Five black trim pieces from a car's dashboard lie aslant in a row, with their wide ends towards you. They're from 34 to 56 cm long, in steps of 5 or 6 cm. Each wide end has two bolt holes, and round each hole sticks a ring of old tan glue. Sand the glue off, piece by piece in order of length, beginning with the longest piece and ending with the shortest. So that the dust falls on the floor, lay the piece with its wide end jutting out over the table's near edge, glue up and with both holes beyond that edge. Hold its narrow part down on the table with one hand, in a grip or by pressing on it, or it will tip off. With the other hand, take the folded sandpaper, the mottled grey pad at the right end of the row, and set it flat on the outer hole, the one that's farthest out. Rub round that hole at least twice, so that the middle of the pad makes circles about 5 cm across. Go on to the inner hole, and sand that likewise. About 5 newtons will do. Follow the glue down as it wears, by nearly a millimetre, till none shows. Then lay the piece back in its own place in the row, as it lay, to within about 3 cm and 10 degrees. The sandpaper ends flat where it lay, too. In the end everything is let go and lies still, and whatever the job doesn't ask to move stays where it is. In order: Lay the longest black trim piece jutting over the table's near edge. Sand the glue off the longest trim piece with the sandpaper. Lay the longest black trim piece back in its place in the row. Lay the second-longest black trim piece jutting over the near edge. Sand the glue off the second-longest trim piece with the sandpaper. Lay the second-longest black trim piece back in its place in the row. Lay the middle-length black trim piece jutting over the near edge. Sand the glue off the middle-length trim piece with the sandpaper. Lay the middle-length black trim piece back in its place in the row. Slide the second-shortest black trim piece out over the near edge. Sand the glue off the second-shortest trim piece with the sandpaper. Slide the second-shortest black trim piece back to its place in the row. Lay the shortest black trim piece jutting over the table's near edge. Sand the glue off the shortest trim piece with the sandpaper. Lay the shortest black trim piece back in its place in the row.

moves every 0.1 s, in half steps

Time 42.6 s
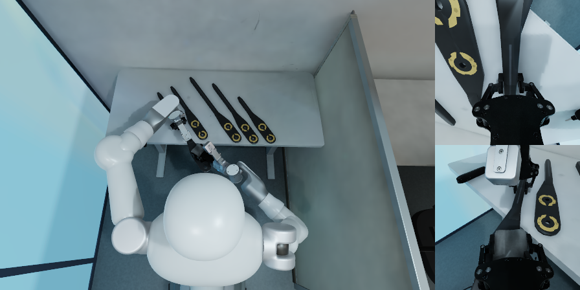C568 R479795365432540561567501575057e582769271 L456798399505599513416511447025e419703326

R512504455
R494504452
R472504459
R458502466
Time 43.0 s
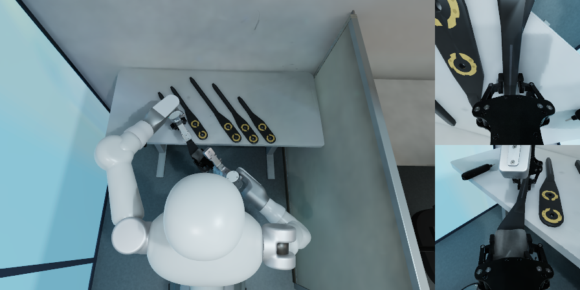C568 R478795359433540562568499573057e583770267 L456799399505599513416511447025e419703326

R447502480
R446502495e454516508
R459502522
R470502535
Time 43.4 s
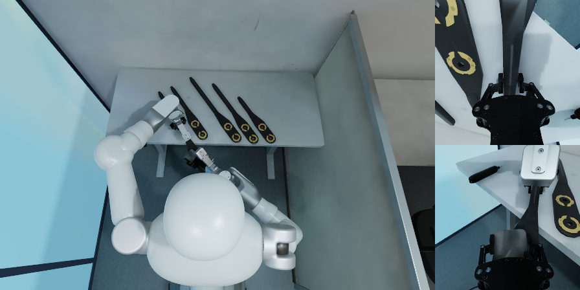C568 R469796360432541561567501574057e576772269 L455798400504599513416511447025e419703326

R494500546
R510500550
R532502543
R546502534
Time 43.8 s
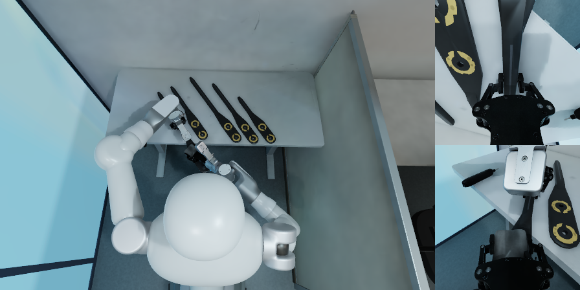C568 R469796366431540560566501575057e574771274 L455798400504599513416511447025e419703326

R557502517
R560504503
R547504480
R534504464
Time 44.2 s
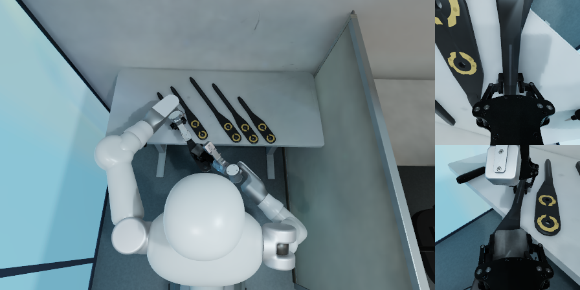C568 R479795365432540561567501575057e581770270 L456798399505599513416511447025e419703326

R512504455
R496504452
R474504459
R458502466
